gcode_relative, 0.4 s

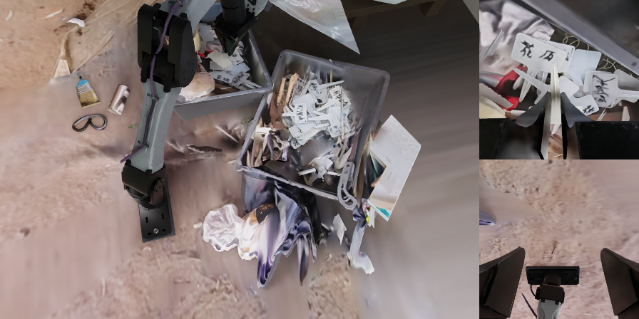R 277 -277 300, 45 0 -89, -2 -100 -2, 87. L 282 574 93, 8 3 -100, 54 -84 2, 11. Camera 198 -13 772, 5 36 -93, 97 -22 -3

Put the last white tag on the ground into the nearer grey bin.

T2 G91 G1 X0.8 Y-0.2 Z1.5 A0.3 B-0.1 C0.0 S29.9
